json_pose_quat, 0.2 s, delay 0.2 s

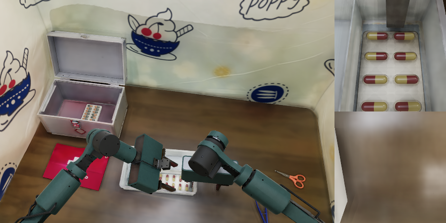R 428 -148 20, 0 1 -100, -7 -100 -1, 73. L 440 -46 49, -5 -71 -70, -100 6 1, 71. Camera 63 -44 924, 58 2 -82, 4 -100 0
{"right": {"position": [0.428, -0.148, 0.020], "rotation": [0.003, -0.999, 0.033, -0.001], "gripper": 0.073}, "left": {"position": [0.440, -0.046, 0.049], "rotation": [0.284, 0.633, -0.670, 0.264], "gripper": 0.071}}

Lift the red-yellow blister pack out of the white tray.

{"right": {"position": [0.428, -0.148, 0.015], "rotation": [0.002, -0.999, 0.034, -0.001], "gripper": 0.074}}
